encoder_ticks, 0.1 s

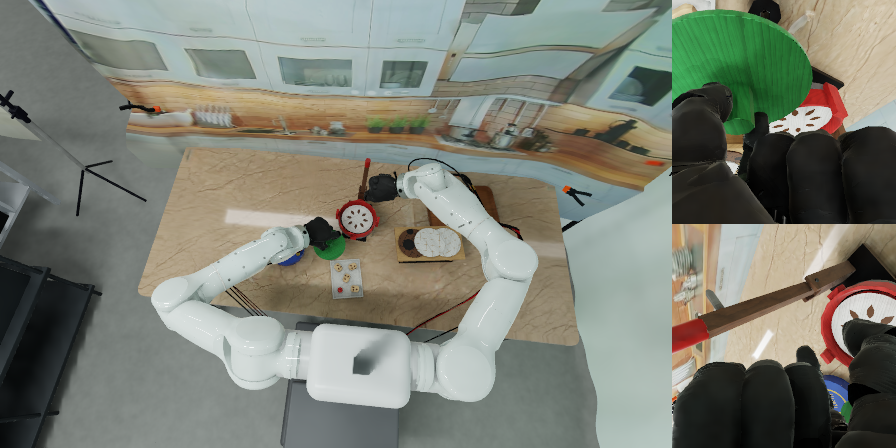R joints -1 -58 -12 -70 -81 -38 -29, 566 -50 257, 32 -3 -95, -12 -99 -1, 31, tips -30 -113 188, -12 -158 201, -24 -119 108, -11 -113 98, 0 -120 88. L joints 49 -27 -22 -112 41 -6 -14, 402 102 159, -12 -23 -97, 87 -48 1, 19, tips -37 137 200, -30 159 192, -32 128 106, -16 126 95, -5 130 83. Camera -38 54 1332, 40 2 -92, 9 -100 1
2039,1391,1912,1257,1129,1619,1719,31,-30,-113,188,-12,-158,201,-24,-119,108,-11,-113,98,0,-120,88,2605,1737,1803,778,2518,1975,1894,19,-37,137,200,-30,159,192,-32,128,106,-16,126,95,-5,130,83

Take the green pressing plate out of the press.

2027,1402,1906,1240,1127,1627,1728,29,-31,-113,188,-12,-158,201,-24,-119,108,-11,-113,98,0,-120,88,2651,1783,1801,752,2535,1979,1927,7,-37,137,200,-31,159,193,-32,128,106,-16,126,95,-5,130,83
